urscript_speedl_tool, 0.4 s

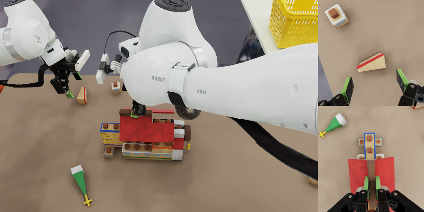R -66 588 448, -27 96 1, 4 0 100, 15. L -311 719 661, 25 97 -4, -14 -1 -99, 84. Camera 778, 0 78 62, 100 0 0

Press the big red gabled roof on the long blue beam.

speedl(in_tool([-0.001, -0.002, 0.027, 0.00, 0.00, 0.00]), a=5) # right
rq_move(254) # right
speedl(in_tool([0.000, -0.002, 0.008, 0.01, 0.00, 0.00]), a=5) # left
rq_move(12) # left
